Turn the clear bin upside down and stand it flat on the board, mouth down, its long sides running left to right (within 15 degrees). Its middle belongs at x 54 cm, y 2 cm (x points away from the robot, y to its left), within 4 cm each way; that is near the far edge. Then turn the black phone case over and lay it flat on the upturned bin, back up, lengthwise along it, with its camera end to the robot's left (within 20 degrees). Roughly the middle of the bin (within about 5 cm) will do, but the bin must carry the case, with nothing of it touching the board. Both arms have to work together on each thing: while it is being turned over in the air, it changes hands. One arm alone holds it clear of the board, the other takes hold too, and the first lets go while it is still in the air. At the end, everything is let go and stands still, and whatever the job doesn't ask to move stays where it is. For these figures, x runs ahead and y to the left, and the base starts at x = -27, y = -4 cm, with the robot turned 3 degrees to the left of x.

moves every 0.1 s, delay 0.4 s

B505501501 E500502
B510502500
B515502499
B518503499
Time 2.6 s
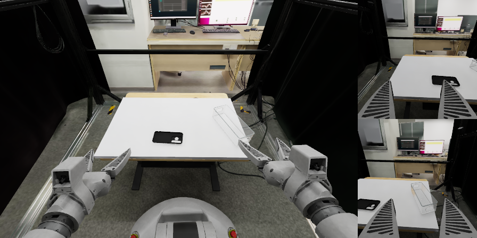C545 R572604326499534594600496503119e559557164 L444613320499538592600498502119e448554158 E500544

B520504499
B521504499
B521504499
B522504498
B522505498
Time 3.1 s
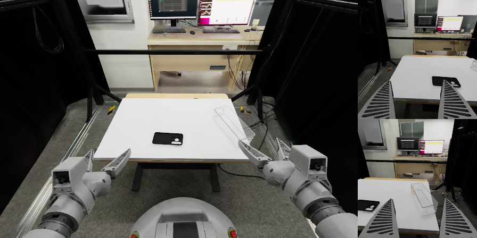C545 R569606330498534594600496503119e556559167 L441615323498539592600498503119e445556161 E500544

B522505498
B522505498
B521505498
B521504498
B521504498
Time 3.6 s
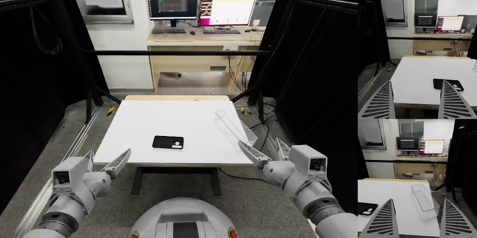C544 R566602331499534594600496503119e553555168 L438611325499538592600498503119e442552163 E500544

B521504498
B521504498
B522505499
B522505499
B522505498
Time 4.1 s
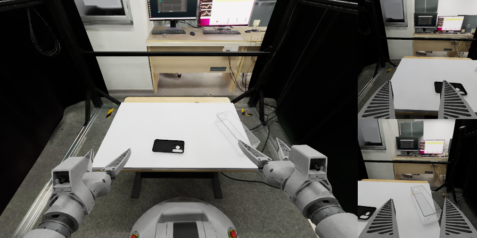C544 R569604330499534594600496502119e554557167 L440613324499538592600498502119e443554162 E500544

B522505498
B521505498
B521504498
B521504498
B521504498
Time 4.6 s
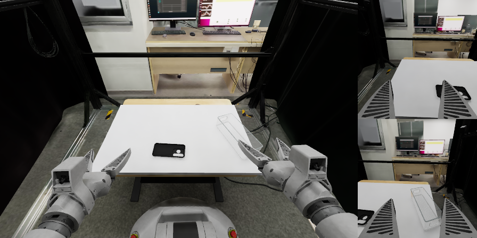C544 R568604333499534594600496503119e554557170 L439613326499538592600498502119e443554164 E500544

B522505498
B522505498
B522505498
B522505499
B521504498
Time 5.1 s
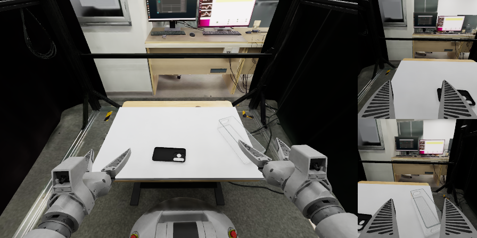C544 R569603332497534594600496504119e558555169 L441611324497538592600498504119e447552162 E500544

B521504498
B521504498
B521505498
B522505498
B522505498
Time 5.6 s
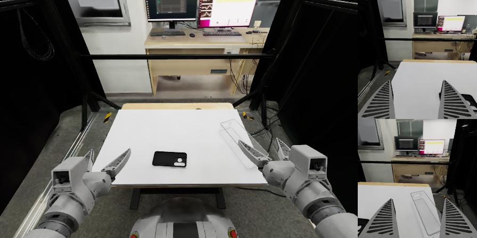C544 R570605329500534594600496502119e554558166 L441614324500538592600498501119e443555162 E500544

B522505498
B522504499
B521504499
B521504498
B521505498
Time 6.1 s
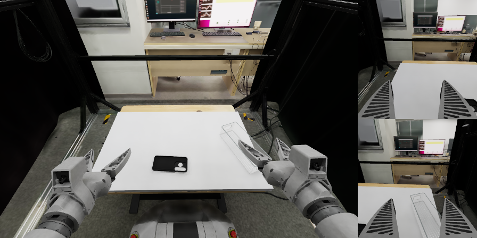C545 R568606331498534594600496503119e555559168 L439615325499538592600498503119e444556162 E500544

B521505498
B521505498
B522505498
B522504498
B522504498
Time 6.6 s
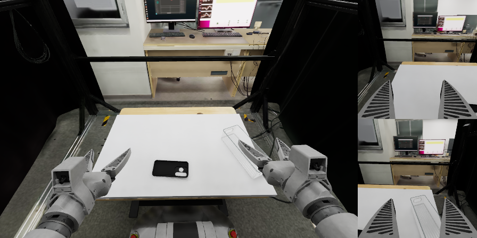C545 R570604330499534594600496503119e556556167 L441612324499538592600498502119e445553162 E500544

B522504499
B521505499
B516504499
B511503499
B507502499
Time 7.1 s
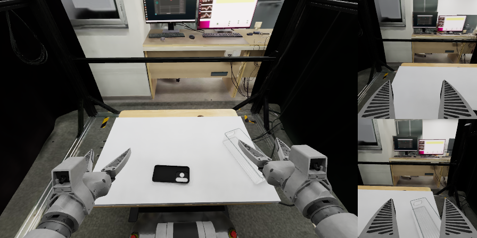C545 R568604330499534594600496503119e555557166 L440612323499538592600498502119e444554161 E500544

hold
hold
hold
hold
hold
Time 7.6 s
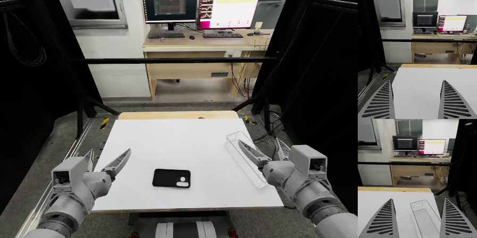C545 R569600331498534594600496504119e557553168 L440609324498538592600498503119e445550162 E500544

R502514501497496499460
R504528502493491499460
R505535503491489499460
R504534504491488498472
R502521503495492499481
R501517503495493499500
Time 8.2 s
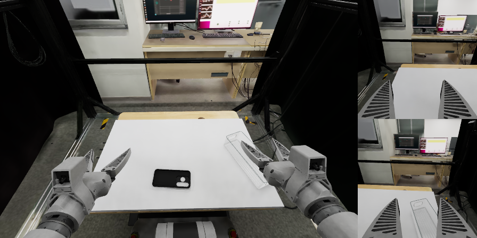C545 R570607331491540591599495512070e561558170 L440609324498538592600498503119e445550161 E500544

R502521502494492499500
R502521503494492499500
R502513503496495499500
R500510503497496499500
R500510502497495500500
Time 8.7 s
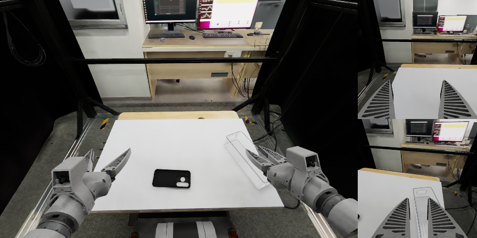C545 R572620332479551584596494527046e572569177 L440609324498538592600498503119e445550161 E500544

R501510502497496500500
R500508503497497499500
R499506502498497499500e514503507
R500505502498497500500
R501505501498497500500
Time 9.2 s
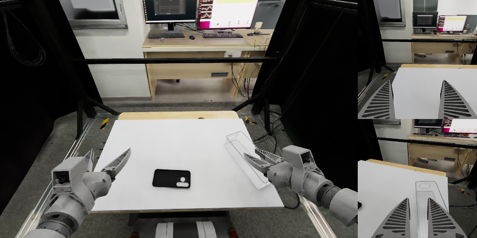C545 R572625333474556579594495534046e580574183 L440609324498538592600498503119e445550161 E500544

R501505502
R501505501499498500500
R500503501
hold
hold
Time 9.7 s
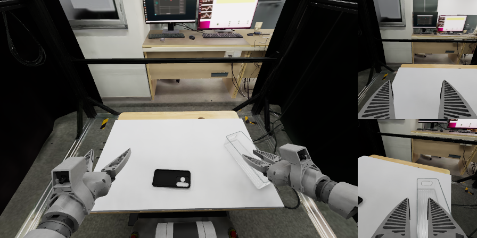C545 R572628334471559576592495539046e585575186 L440609324498538592600498503119e445550161 E500544

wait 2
R499512502
R498520504
R498518505500499499500
R499514505
R498512505
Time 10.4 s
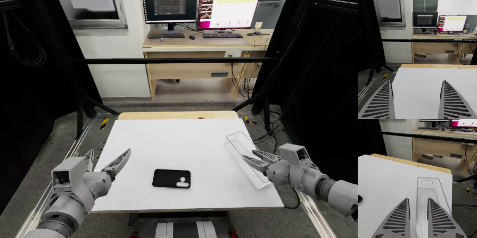C545 R572630334470559575592496540046e587576188 L440609324498538592600498503119e445550161 E500544

R498510505
R498508504
R499506504
R499505503
R498504503
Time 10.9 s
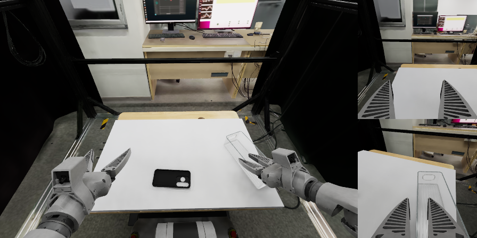C545 R571638336470560574591496541046e587578189 L440609324498538592600498503119e445550161 E500544

R498505503
R499505503
R499503503
R499501502501500500460
R499500501501500500460
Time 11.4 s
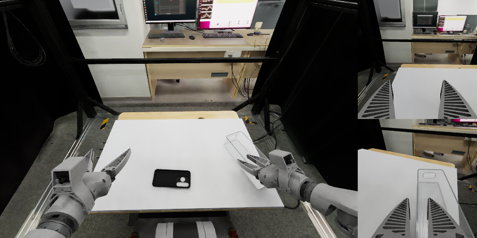C545 R571642336470560574591496541046e587579190 L440609324498538592600498503119e445550161 E500544

R498500501501500500475
hold
hold
hold
hold
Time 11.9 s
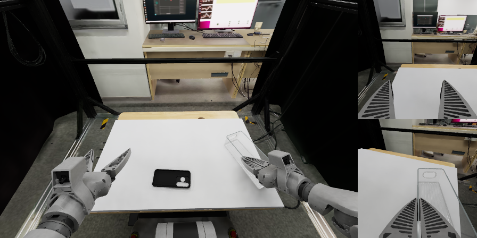C545 R571642337470559575591495540004e586579191 L440609324498538592600498503119e445550161 E500544

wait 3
R498485499500500501497 L510499498500502497500
R496470498500499502497 L521499496500505494500
R496473499 L518499496499504494500
R489475497499499507497 L518499494499504494500
R484470495499498511497 L524499492499506492500
R485470497501498511497 L523500492499506492500e491492498
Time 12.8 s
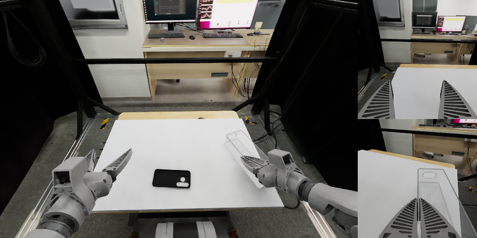C545 R570637337469559575591496541004e586579190 L445608323503538592600493500119e445549161 E500544

R482472497501498512497 L523500492499506491500e490493499
R477471496501498514497 L526501490499508490500
R480476497501498511497 L520501492499506492500
R479478497501498512497 L520501492499506491500
R474476495500498515497 L523501491498508489500
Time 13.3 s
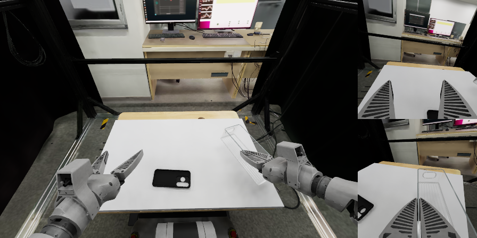C545 R563625335458554573589512543004e586579191 L456607321517538591597480491119e443546161 E500544

R480481496500499511497 L517501494499506492500
R479482496501498512497 L518500495499507491500
R472479495501497516497 L522499494499509488500
R481485497501498511497 L514500497499506493500
R480485497501498512497 L513500498499506492500
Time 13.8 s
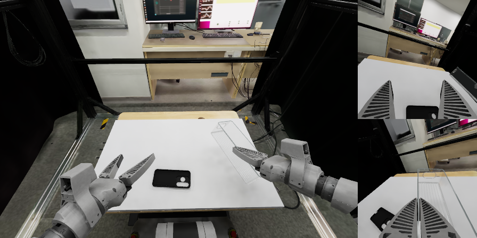C545 R552614332445543571584531545004e582581191 L467607317533534588591464480119e439546161 E500544

R473482495501497517497 L518499496499508488500
R472479495501497520497 L520500497499509487500e480517514
R474480495501498520497 L518499498499510487500e478519516
R476481496501498519497 L517499498499510487500
R478481496501497519497 L516499500499510487500
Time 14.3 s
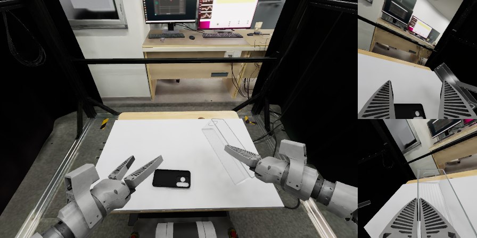C545 R539606328432527568569553549004e576583191 L478606315552526581577445468119e433553165 E500544

R480482497502497519497 L514499501499510487500
R481483497502497519497 L512499502500510487500
R484483498501497520497 L511498502500509487500
R486483498501497520497 L511498503499509487500
R487484498502498520497 L510498503499510487500
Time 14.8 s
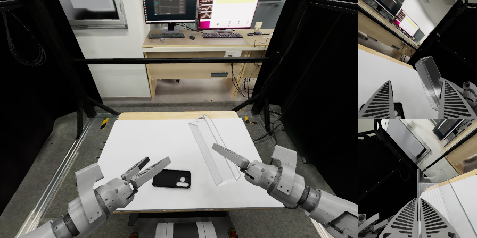C545 R528600325424505565548571551004e570585192 L486605314569514571558430458119e425562173 E500544

R490485499502498518497 L508498503499509488500
R495489500501499511497 L504498503500505493500
R496490500501499511497 L504498503500505493500
R495489499501498513497 L505498502499506491500
R496490500501498513497e502505507 L503499503499506492500
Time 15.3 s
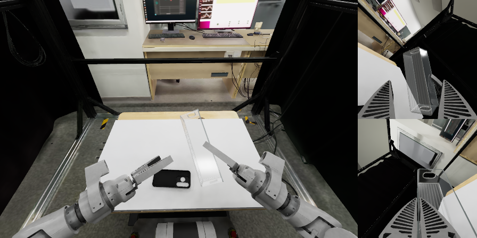C545 R521594323424480561520583552004e564587196 L492604314581497559533419451119e418572185 E500544

R498491501501499508497e506502503 L502498502500503495500
R499494500501499505497 L502498502500502497500
R498493500502499507497 L502498501500502497500
R498491499502499508497 L502498501500503496500
R499491500501499508497e503502503 L503498501500503496500
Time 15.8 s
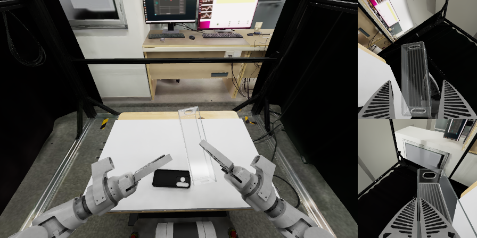C545 R518591323427467560503586551004e562589198 L494603315585487552519416449119e414578195 E500544

R499491500501499508497e506502502 L503499502500502497500
R500495500501499504497 L501499501
R501495500 Le495497502
R502494500 Le495497501
R502495500
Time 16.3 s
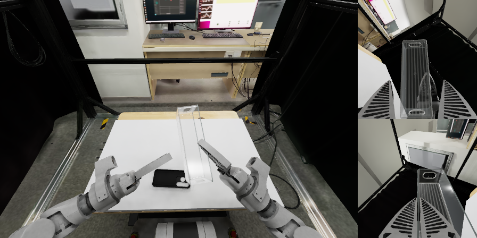C545 R517590322430459559493586551004e563590199 L495603316586483548513415448119e413580198 E500544

R502495500
R501495500
R501496501
R501497500
R501498500
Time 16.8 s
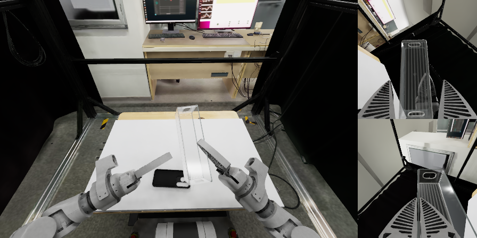C545 R517589322430459558492585551004e564590200 L495603316586483548512415448119e412580199 E500544

hold
hold
hold
L511499505499499499500
L519499509499498499500
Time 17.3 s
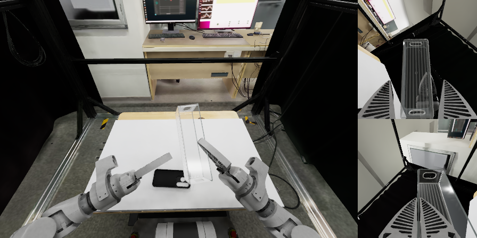C545 R517589322430458558492585552004e564590200 L495603316586483548512415449119e413581199 E500544

L518495510501498498500
L513495509
L511496508
L510497507
L509497506
L508498505
L507498504
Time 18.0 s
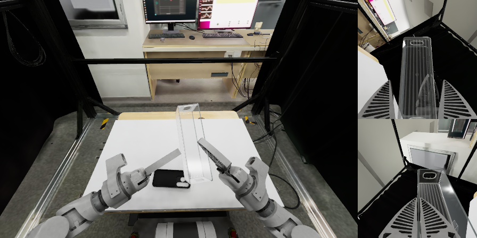C545 R520594320431458558492585552004e566595198 L506607318584481550511414449119e419589199 E500544

L506498503
L505498503
L506498503
L506498502
L503499501500500501460
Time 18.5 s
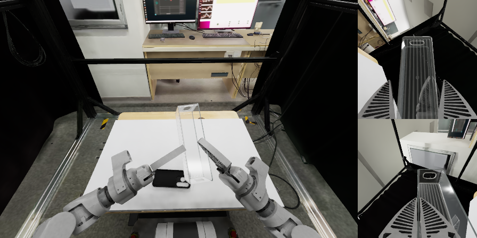C545 R520594320431458558492585552004e566595198 L508607320584481550511415449119e420590200 E500544

L502500501500500501460
L501500500500500500460
L500500500500500500460
L500500500500501501460
L500500500500501501460
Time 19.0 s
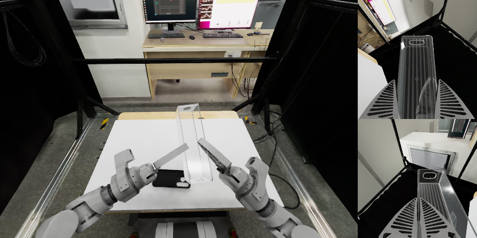C545 R520594320431458558492585552004e566595198 L510606321584481550511415449099e421591201 E500544

hold
hold
hold
hold
R499500500500500500514
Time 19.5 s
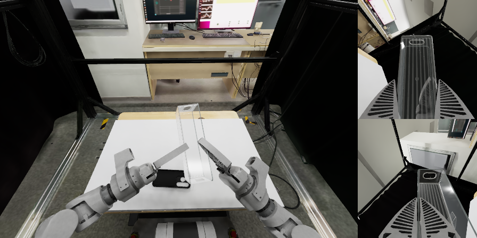C545 R520594320431458558492585552004e566595198 L510606321585482550511415449099e421591201 E500544

R499500500500500500513
R499500500500500500511
hold
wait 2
R514504496500501500511 L500499500501500501490
R528508493500500500511 L500500500502501502490
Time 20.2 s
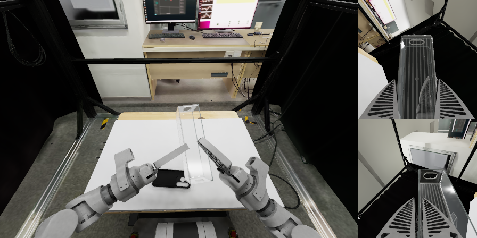C545 R520593320431458558492585552015e567595198 L510606321585482550511414450098e421591201 E500544

R526509494499500499506
R520508495 L499504509504505507490
R521506495e522497497 L498510517506508513490
R522507495499501500500e523496496 L496510525507510516490
R519508495 L496511529508510516490
R517506496500502500540 L497510530508510516490
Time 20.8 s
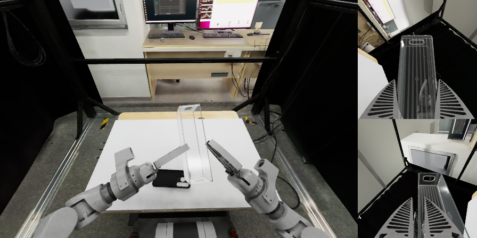C545 R530595318431457558492585553025e572595198 L510608322588487545515417446098e416591208 E500544

R518505498500503500540 L497508530508510516490
R516504498499503500540e511494494 L496506530508510516490
R515504498499503500540e513493493 L495505530509510516490
R511506497499503499532 L495505529509510516490
R511505498499503499514 L495504529508510516490
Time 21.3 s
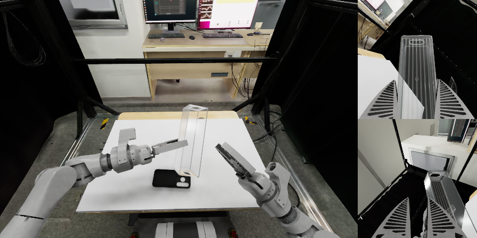C545 R538597317432457559493585553062e578594197 L508615334595507529526429435098e407589229 E500544

R511503498 L494503529508510516490
R512503499500503500500 L494501530509510516490
R511503499500503500500 L494500529509509516490
R511503499499504500500e509493493 L494500529509509516490
R511502499499504500500e511492492 L495500527509510516490
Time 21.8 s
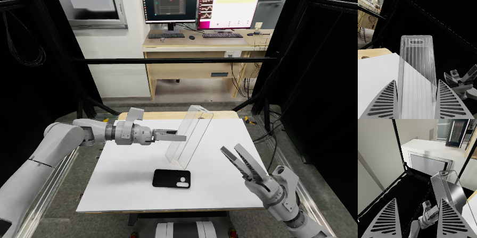C545 R544598317434457562495585553103e581592195 L506620345594532513530445422098e400580255 E500544

R507506497 L495499527509510516490e504463543
R507505498499502499500 L495498526509509515490e505462540
R508503498500503500500 L493498529510509515490
R509502499500504500500 L495499527510510515490
R509502499499504500500 L499498524509510515490
